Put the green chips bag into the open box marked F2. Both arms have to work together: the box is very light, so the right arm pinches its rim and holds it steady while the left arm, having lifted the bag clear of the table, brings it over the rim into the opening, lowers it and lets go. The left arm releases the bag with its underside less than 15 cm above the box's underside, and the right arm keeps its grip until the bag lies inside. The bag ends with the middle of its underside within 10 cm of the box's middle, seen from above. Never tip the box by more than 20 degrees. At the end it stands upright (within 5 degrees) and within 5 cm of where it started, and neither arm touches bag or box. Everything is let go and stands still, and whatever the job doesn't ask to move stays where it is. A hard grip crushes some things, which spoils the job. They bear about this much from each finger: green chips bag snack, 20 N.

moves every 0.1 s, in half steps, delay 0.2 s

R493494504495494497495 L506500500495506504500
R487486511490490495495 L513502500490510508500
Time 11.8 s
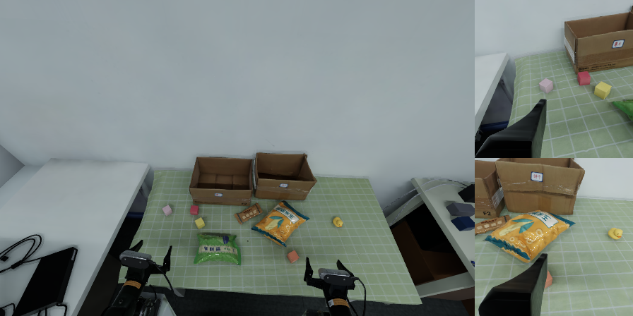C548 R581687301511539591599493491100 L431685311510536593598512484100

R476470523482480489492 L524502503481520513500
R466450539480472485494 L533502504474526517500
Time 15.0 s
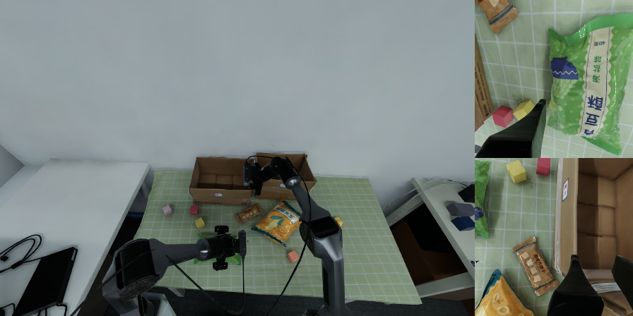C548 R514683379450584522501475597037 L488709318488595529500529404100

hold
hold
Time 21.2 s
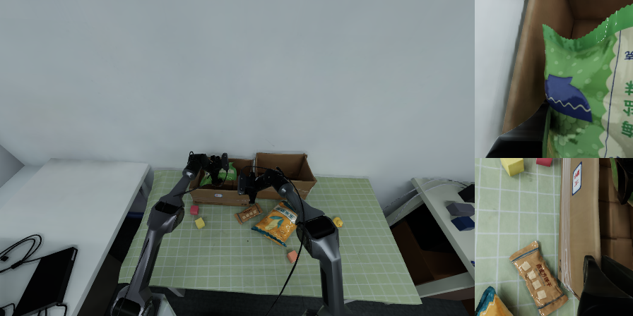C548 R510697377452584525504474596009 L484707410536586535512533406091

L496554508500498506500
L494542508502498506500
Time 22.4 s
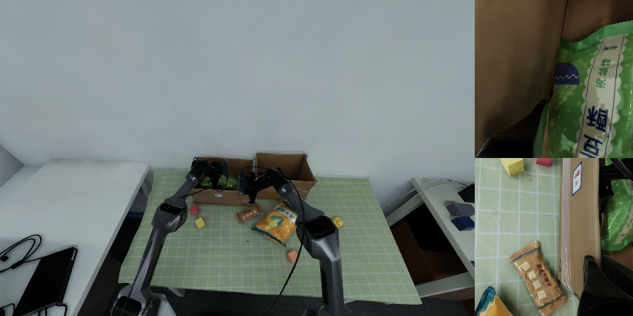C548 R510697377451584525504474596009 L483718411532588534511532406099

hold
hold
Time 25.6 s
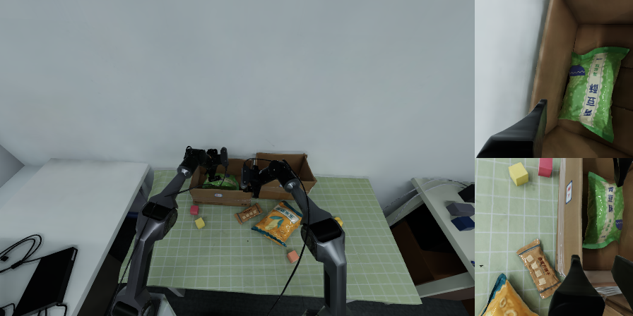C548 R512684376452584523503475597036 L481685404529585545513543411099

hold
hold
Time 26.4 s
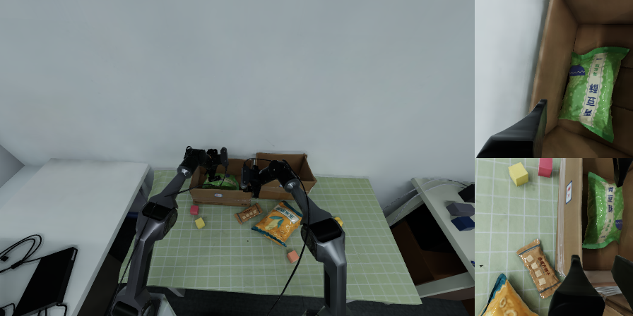C548 R512684376452584523503475597036 L481685404529585545513543411099

hold
hold
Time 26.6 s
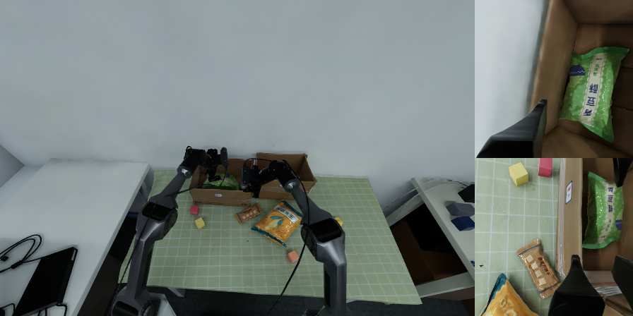C548 R512684376452584523503475597036 L481685404529585545513543411099

done
